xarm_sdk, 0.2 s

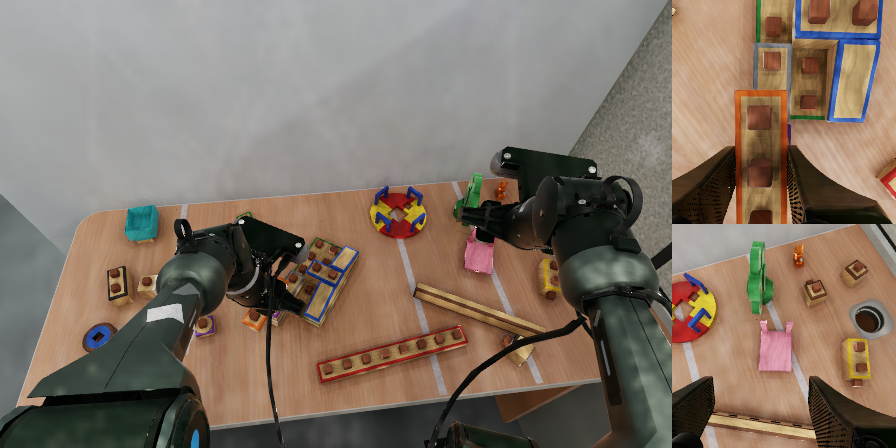R 273 -251 198, 50 -18 -85, -34 -94 0, 59. L 258 117 79, 20 -13 -97, -52 -85 1, 31. Camera -31 33 657, 59 -6 -80, -10 -100 0
right.set_servo_cartesian([272.8, -251.0, 197.8, 179.7, -32.1, -19.7])
right.set_gripper_position(501)
left.set_servo_cartesian([258.1, 117.3, 78.8, 179.6, -13.6, -31.4])
left.set_gripper_position(261)

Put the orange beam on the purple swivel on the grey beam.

right.set_servo_cartesian([272.7, -251.1, 197.6, 179.7, -32.1, -19.8])
right.set_gripper_position(505)
left.set_servo_cartesian([262.8, 114.9, 83.5, 180.0, -14.9, -31.3])
left.set_gripper_position(0)
